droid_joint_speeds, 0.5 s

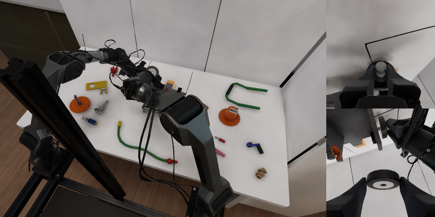R joints 56 119 -84 -76 47 -57, 414 30 184, 86 2 -52, 14 95 26, 62. L joints -15 133 -97 -35 42 -73, 477 87 39, 21 -48 -85, 96 -7 27, 20. Camera -159 -195 799, 55 16 -82, 29 -96 0

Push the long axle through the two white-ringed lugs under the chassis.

[0.00, 0.00, 0.00, 0.00, 0.00, 0.00, 0.79, -0.05, 0.02, -0.04, 0.02, -0.01, -0.07, 1.00]
